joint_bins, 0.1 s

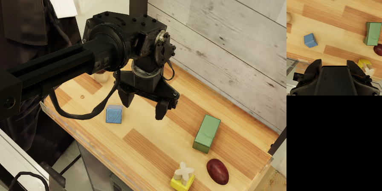R joints 7 -5 33 2 63 -13, 246 25 116, -2 0 -100, 30 -95 -1, 45. Camera 32 -161 587, 40 35 -84, 66 -75 0

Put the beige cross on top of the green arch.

124 128 129 127 128 127 224
